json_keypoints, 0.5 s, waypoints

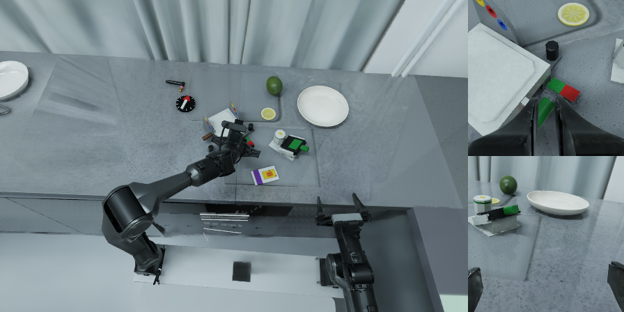R 182 -276 72, 98 10 -15, 12 -98 14, 99. L 357 31 94, 71 -20 -67, -28 -96 -2, 11. Camera -115 28 873, 47 2 -88, 6 -100 1
{"right": {"points": [64.0, -287.5, 89.6, 174.9, -217.0, 63.2, 189.2, -334.3, 80.0]}, "left": {"points": [271.7, 54.3, 174.7, 353.2, 16.0, 93.9, 361.8, 45.7, 94.5]}}

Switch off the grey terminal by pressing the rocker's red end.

{"right": {"points": [64.0, -287.5, 89.6, 174.9, -217.0, 63.2, 189.2, -334.3, 80.1]}, "left": {"points": [284.7, 28.2, 159.2, 369.0, -8.4, 81.4, 375.0, 10.6, 81.5]}}
